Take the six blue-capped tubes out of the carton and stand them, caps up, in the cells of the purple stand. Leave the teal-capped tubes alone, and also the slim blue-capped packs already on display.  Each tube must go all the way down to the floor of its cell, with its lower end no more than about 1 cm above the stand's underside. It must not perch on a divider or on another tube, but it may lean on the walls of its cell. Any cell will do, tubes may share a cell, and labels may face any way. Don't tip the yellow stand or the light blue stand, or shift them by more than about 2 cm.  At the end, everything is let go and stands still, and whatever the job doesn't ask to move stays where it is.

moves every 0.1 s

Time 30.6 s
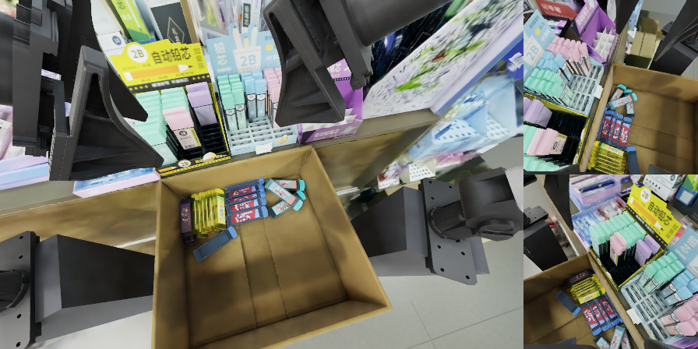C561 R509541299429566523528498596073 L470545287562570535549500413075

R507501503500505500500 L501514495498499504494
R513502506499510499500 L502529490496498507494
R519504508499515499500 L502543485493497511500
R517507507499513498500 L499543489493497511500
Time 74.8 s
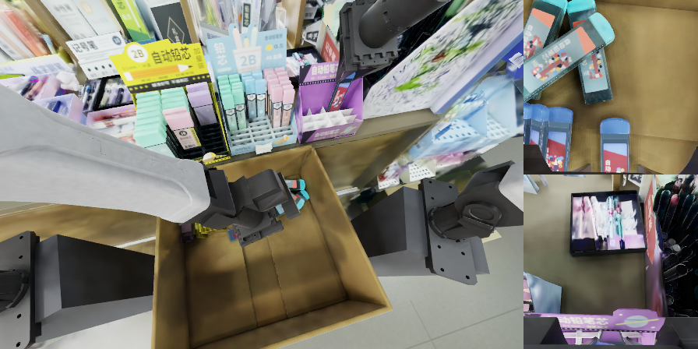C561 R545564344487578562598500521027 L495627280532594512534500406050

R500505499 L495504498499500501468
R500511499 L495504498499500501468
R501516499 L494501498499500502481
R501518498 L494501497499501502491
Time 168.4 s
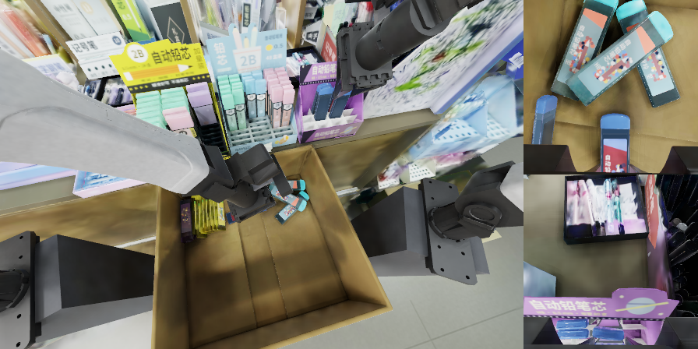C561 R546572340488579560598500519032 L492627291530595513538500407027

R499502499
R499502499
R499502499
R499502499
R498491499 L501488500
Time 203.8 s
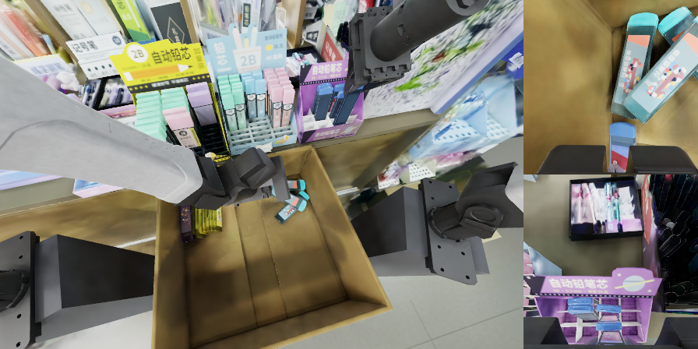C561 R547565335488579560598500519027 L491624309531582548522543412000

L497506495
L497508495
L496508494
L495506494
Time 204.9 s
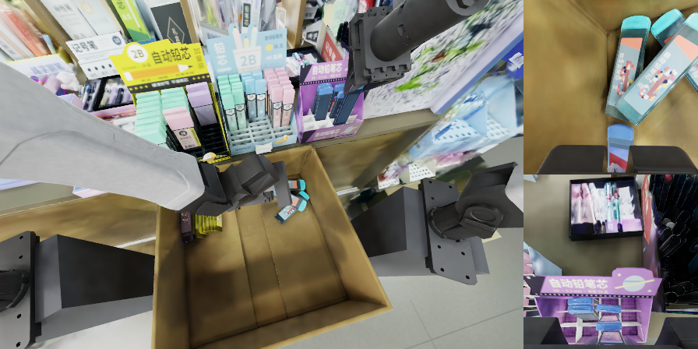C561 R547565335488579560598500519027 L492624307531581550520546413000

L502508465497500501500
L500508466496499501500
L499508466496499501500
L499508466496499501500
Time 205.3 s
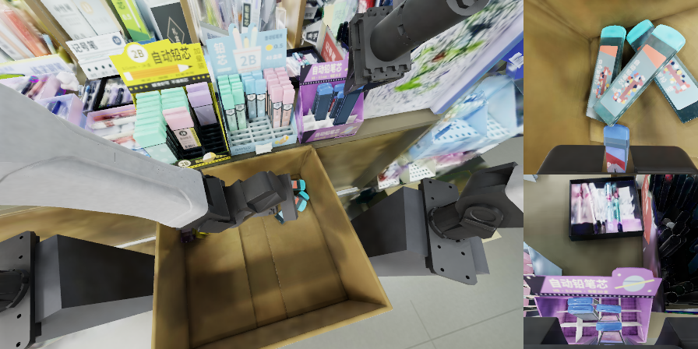C561 R547565335488579560598500519027 L494624301531580551520547414000

L500508464496500501500
L500508463496500500500
L500509463495500500500
L497506471495499500500
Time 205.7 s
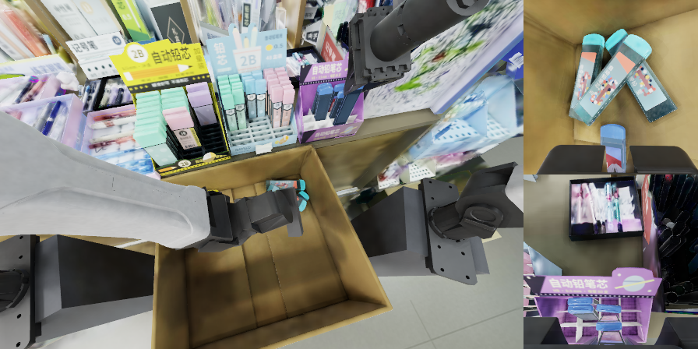C561 R547565335488579560598500519027 L496624294531580551520547414000

L495504479495499501500
L494500483495500501500
L494496484495500501500
L495490484495500501500
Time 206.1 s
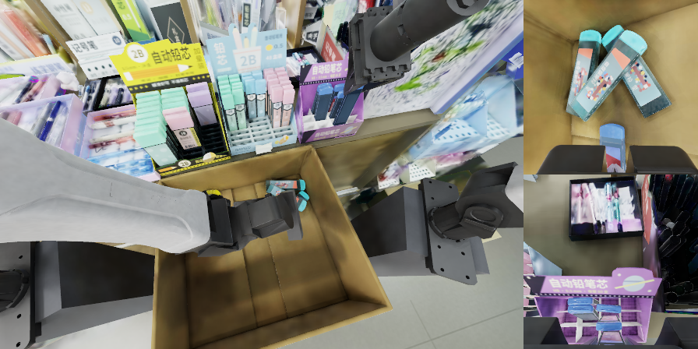C561 R547565335488579560598500519027 L496625293530580552520548414000

L497484484495501500500
L499473485495501498500
L502462486496501496500
L506464490489499493514
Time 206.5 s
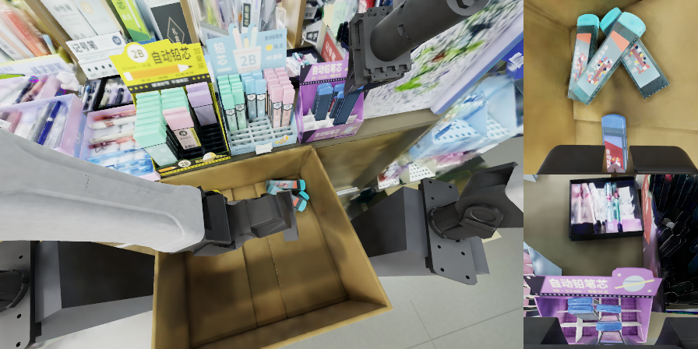C561 R547565335488579560598500519027 L491622291523584550517547413000

L508472493482497491513
L508482495476496490524
L511484499474495489509
L516482497473495487519
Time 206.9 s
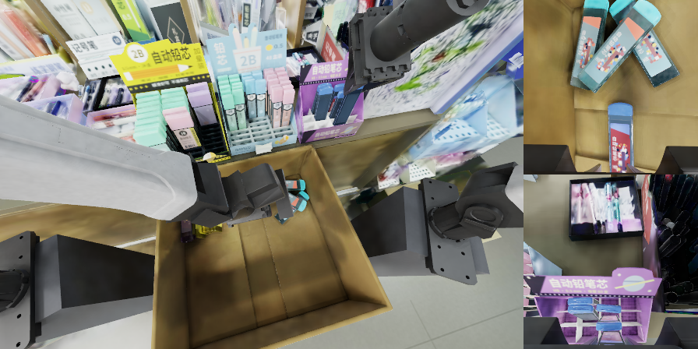C561 R547565335488579560598500519027 L487620293521592533523528407030

L519482494473496487511
L519487492477497488514
L517493491481498489506
L514495488486500492500
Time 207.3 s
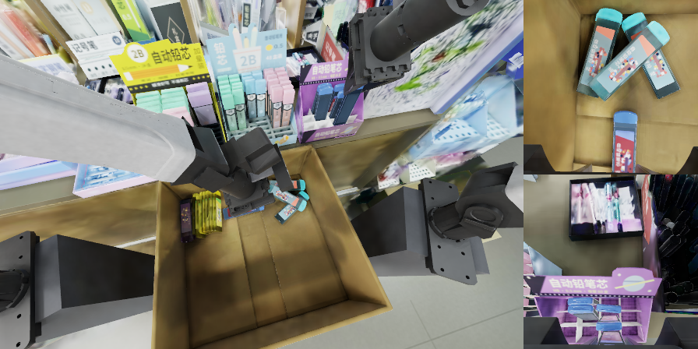C561 R547565335488579560598500519027 L490618295527594518530510405047

L509500486490501495500
L508504487493501497500
L507505489495500497500
L507506491496500497500
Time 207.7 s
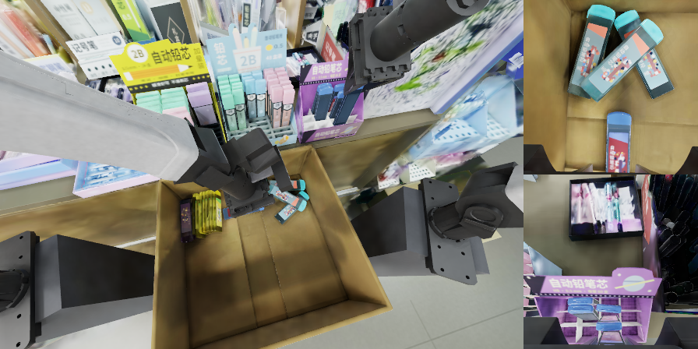C561 R547565335488579560598500519027 L490620294529595513529504404047

L507505492496500497500
L505503491496500498500
L504502491496500499500
L505499492496499498500
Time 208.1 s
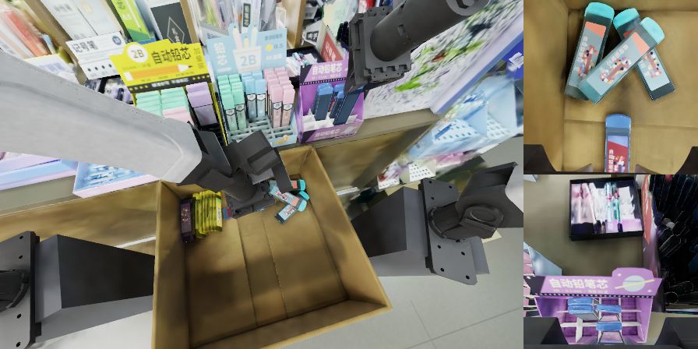C561 R547565335488579560598500519027 L490621294529595512529504404047

L506498492497499498500
L506497492497499497500
L506497492497500498500
L505497492497500498500
L505497492497500498500
L505497492497500498500
L505497492497500498500
L505497492497500498500
L505497493497500498500
L504497495
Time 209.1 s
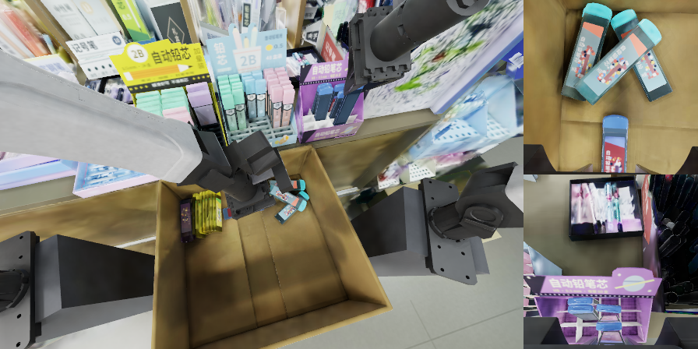C561 R547565335488579560598500519027 L491621293530595511529501404047

L503497497
L502497498
L502497498
L502497499
L502497499
L502497499
L502497499
L502497499
L502497499
L502497499
L502498500
L497501500500502499500
L493505501500505499500
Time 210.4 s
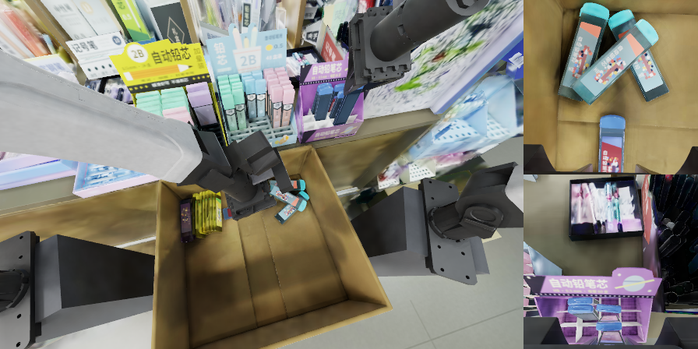C561 R547565335488579560598500519027 L492621292531594509529500404047

L492506500500505500500
L489509498500505501500
L490511499501503501500
L491512500501503502500
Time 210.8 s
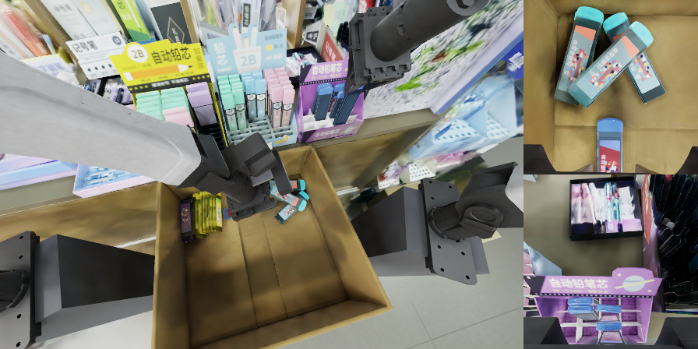C561 R547565335488579560598500519027 L492622292533594509527499404047

L490514500500502502500
L490516500500502503500
L488519499500502503500
L487518498499502504500
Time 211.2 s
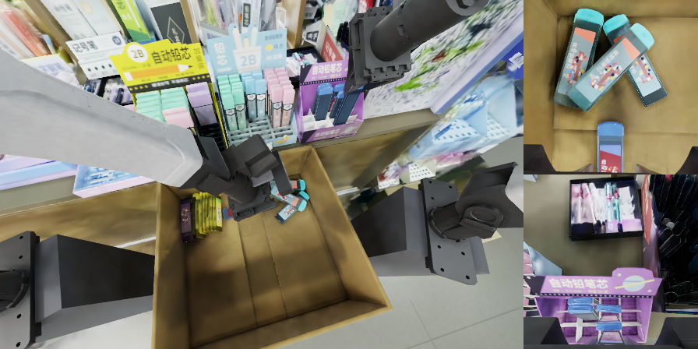C561 R547565335488579560598500519027 L493624292534593509527500404047

L487515498499502504500
L487513498499502504500
L488512499500502503500
L488512499500502503500
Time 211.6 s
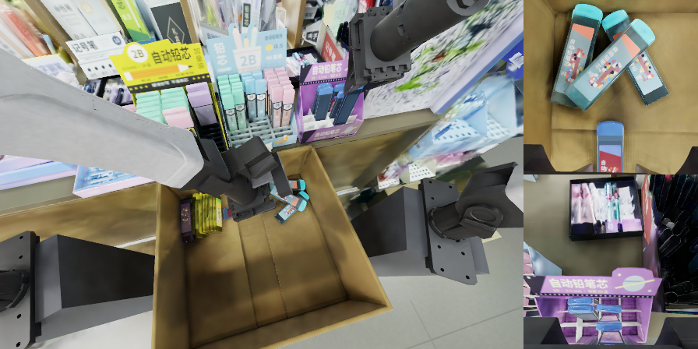C561 R547565335488579560598500519027 L492625292534594509526500403047

L489510499500501503500
L491508499
L492507499
L492507499
L491507499
L492507499
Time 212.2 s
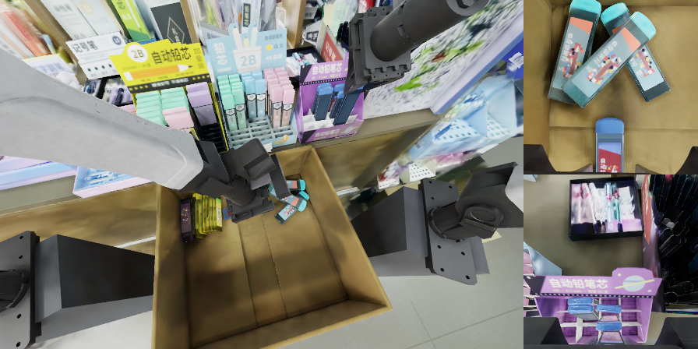C561 R547565335488579560598500519027 L491626292533594509526500403047

L493506500
L495505501
L495505501
L495505501
L495505501
L495504501
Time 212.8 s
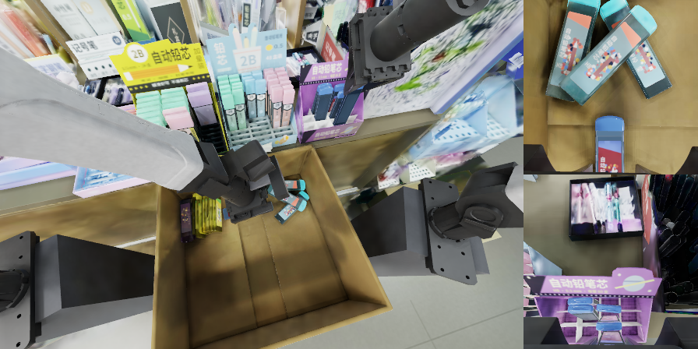C561 R547565335488579560598500519027 L490627292532594508525500403047

L496502501
L498501501
hold
hold
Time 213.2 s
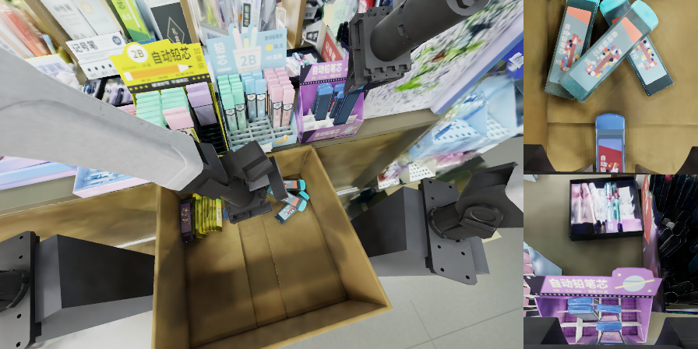C561 R547565335488579560598500519027 L490627292532594508525500403047

R499505500 L499500501500500501471
R499510500 L499500501500500501471
R500516500 L500500500500500500486
R501519499 L500500500500500500491
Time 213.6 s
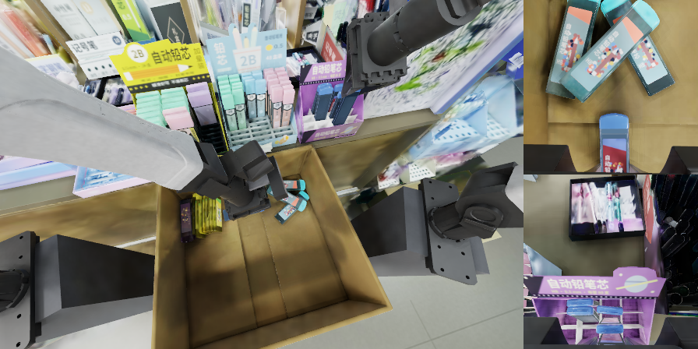C561 R547567335488578561598500519027 L490627292532594508525500403027

R501517499 L500500500500500500491
R501514499 L500500500500500500491
R501510499
R501508499
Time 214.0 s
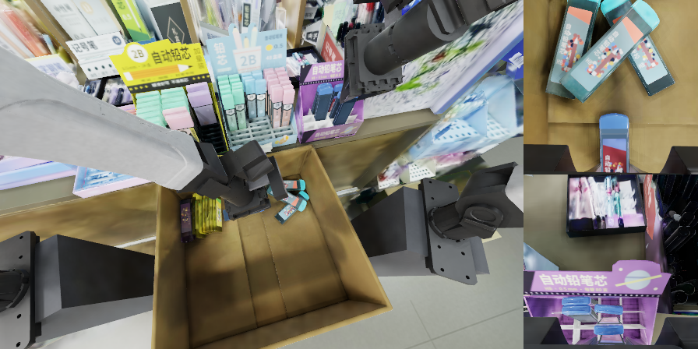C561 R547570335488578561598500519027 L490627292532594508525500403027

R501506500499500499514
R500505500499500499509
R500505500499500499506
R500505500
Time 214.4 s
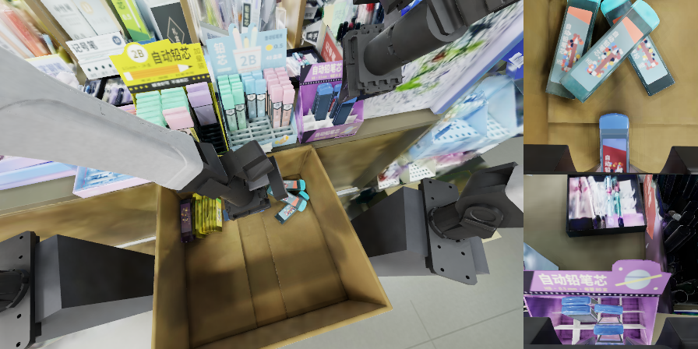C561 R547570335488578561598500519034 L490627292532594508525500403027

R500505500
R500505500
R500504500
R500504499
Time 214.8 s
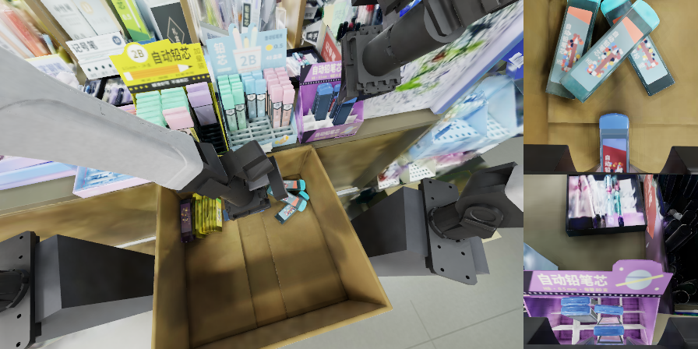C561 R547571335488579561598500519035 L490627292532594508525500403027

R499493499 L503489501501500498490
R498482499 L507477503502500496490
R496473498501499501500 L509464503502501492490
R488462501504497504500 L511450504503502488490
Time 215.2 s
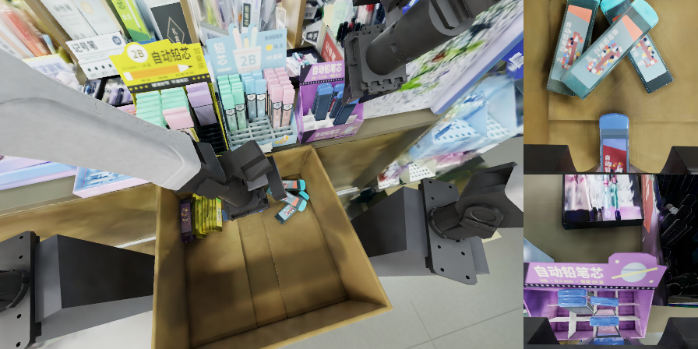C561 R548569333490581558598497520035 L489626292533594508525500403027

R485464493506492507506 L513437503503503482490
R483468485508486509506 L515431501503505478490
R485473484507485509500 L513440499502505479490
R485479477506482508505 L510444495502507479490
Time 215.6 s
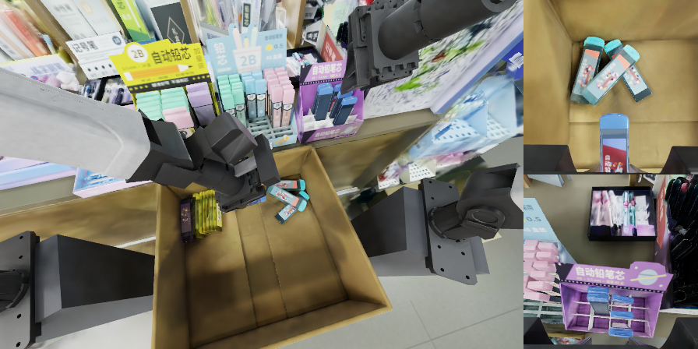C561 R545560330479576562596502529040 L491611293547588510523499403027

R487487470505479507505 L508445493501508477490
R489492475503483505500 L506456493500507482490
R488489475504482506505 L509453494501507480490
R486489472505479507505 L511451493502508478490
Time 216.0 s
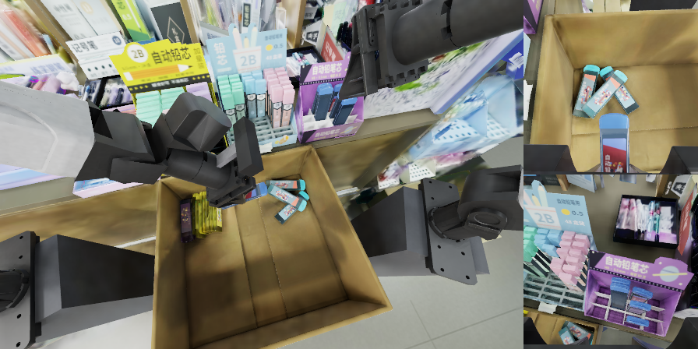C561 R541557323463570561588506547048 L492600292565576509517497401027

R484489466506475508508 L509448491502508475490
R482487465506474508505 L510445492502509473490
R481490466506474508505 L509447491502509473490
R480493467506474507500 L508451489501509474490
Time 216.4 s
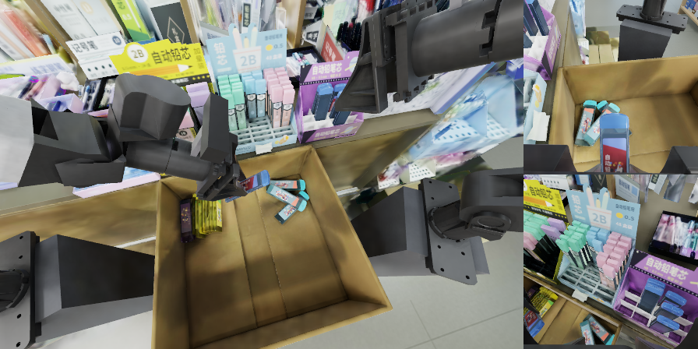C561 R535553313442561554573509568054 L494587292584555507510498400027

R481495467506474507500 L507453487501509475490
R480496467507473507500 L506454486500509476490
R480498468507473507500 L505458486499508478490
R479499468507473507500 L504462487498508481490
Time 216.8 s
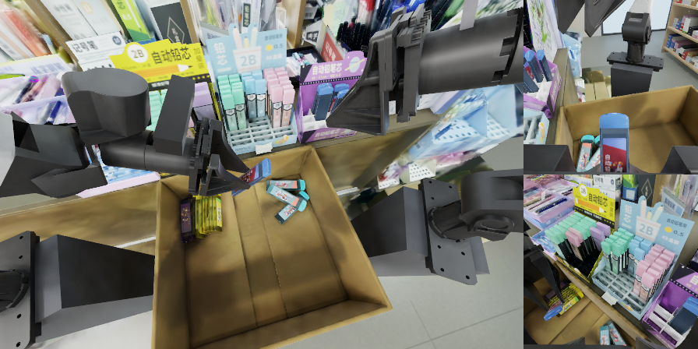C561 R528552305424550542553509584055 L497577291595532503503501400027

R479501468507473506500 L502469488497506486490
R479501467507473506500 L501473489497505489490
R479502468507472506500 L501477491498504492490
R479502469507472507500 L501479492499503493490
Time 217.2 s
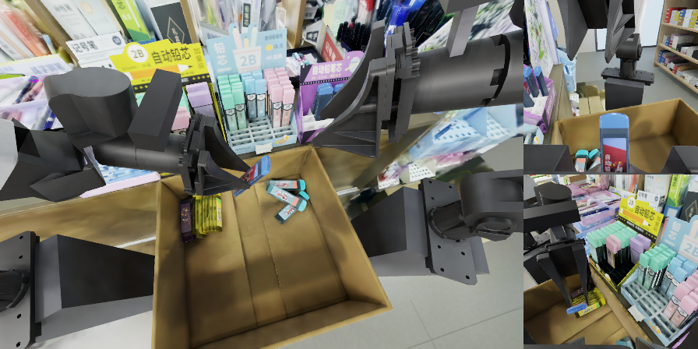C561 R521552297412540525529506595055 L497573289597523499499500400027

R476507472506476505500 L500481494499502495490
R473512473504479503500 L500482495499502496490
R472518478502485500500 L500483495499502496490
R475518484501490499500 L500483496499502496490
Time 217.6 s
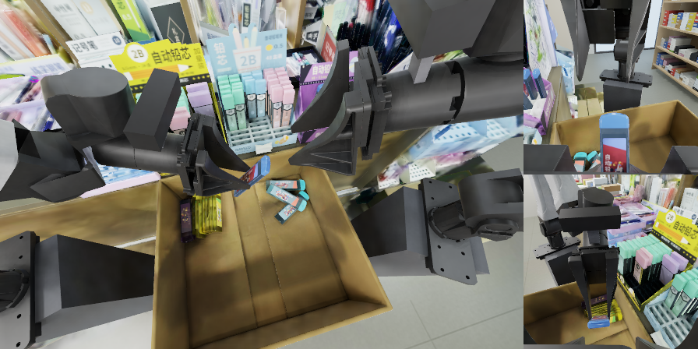C561 R511554291407534510511502599055 L497573289597522498498500400027

R479517488501493499500 L500483496499501496490
R488511492501495499500 L500483496500501496490
R491510493500496499500 L500483496500501496490
R490507494501497500500 L501483496500501496490
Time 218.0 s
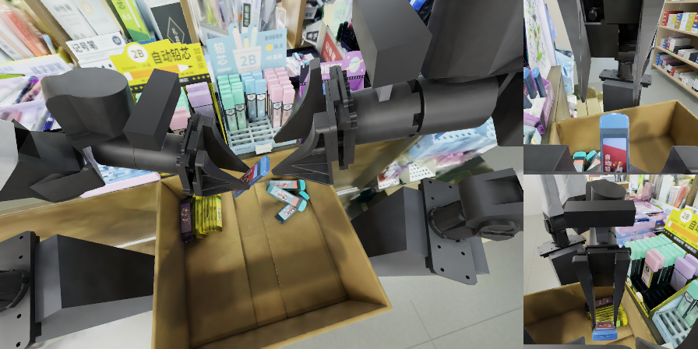C561 R506557289406534506507501600055 L497573289597522498498499400027

R489509493500497500500 L501483497500501496490
R491509494500497499500 L501483497500501496490
R495507496 L501483496500501496490
R495506496 L501483497500501496490
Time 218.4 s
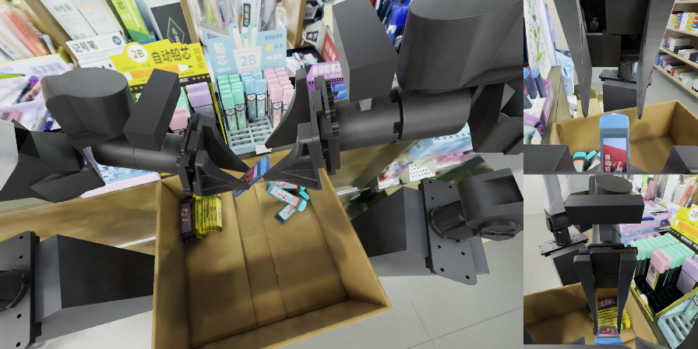C561 R503560289406535505506501600055 L497573289597522498498499400027

R493504495 L501483497500501496490
R493505495 L501483497500501496490
R495504496500498500500 L501483497500501496490
R495502497 L501483497500501496490
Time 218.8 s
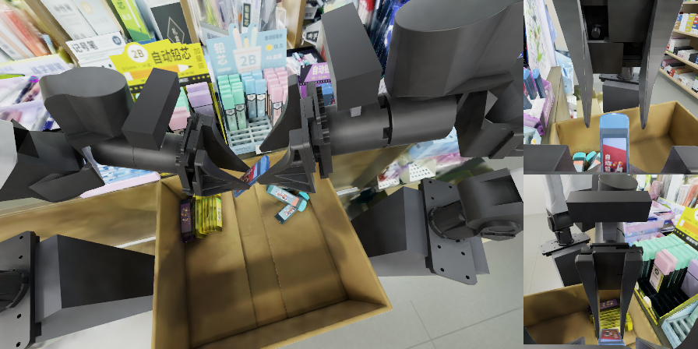C561 R501561288406534504504501600055 L497572288598522498498499400027

R497501497 L501484497500501497490
R499502497 L501488498
R499500497 L500494498
R499500497 L500498499
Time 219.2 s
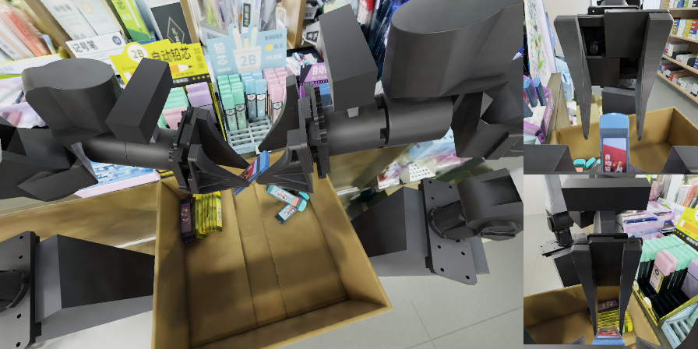C561 R500561288406534504504501600055 L497569288598519497497499400027

R499500497
R499500497
R499500497
R499500498
hold
L501498500
